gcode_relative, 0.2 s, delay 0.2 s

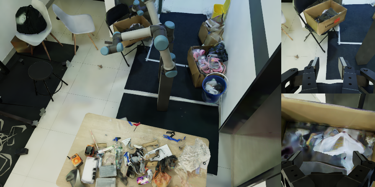R 491 -753 -23, 23 -24 -94, -72 -70 0, 84. L 569 268 354, -8 -77 -64, -99 11 0, 34. Camera 169 1807 1887, 5 -55 -83, -100 -8 0

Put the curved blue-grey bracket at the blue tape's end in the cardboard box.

T1 G91 G1 X0.5 Y0.0 Z-3.4 A0.0 B0.0 C0.0 S84.6
T2 G91 G1 X0.0 Y0.0 Z0.0 A0.0 B0.0 C0.0 S34.2
